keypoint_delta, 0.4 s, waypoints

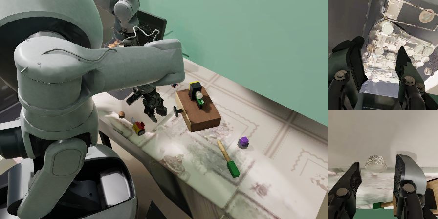R -28 832 708, 26 94 -22, 63 0 78, 40. L -150 717 981, 0 100 0, -32 0 -95, 36. Camera 844, 0 74 67, 100 0 0

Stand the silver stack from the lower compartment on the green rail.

R500499500520501525480501476 L500500500499500496502500504
